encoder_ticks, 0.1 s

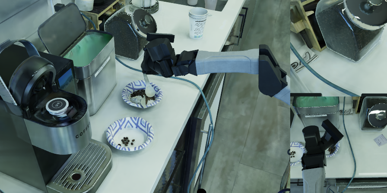R joints 8 149 137 -12 47 32, 680 -10 104, 72 -64 -28, -69 -68 -23, 7. Camera 258 899 790, 32 -70 -64, -91 -42 0
2144,3742,3605,1910,2588,2415,7

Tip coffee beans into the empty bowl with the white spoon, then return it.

2128,3761,3649,1877,2594,2461,0
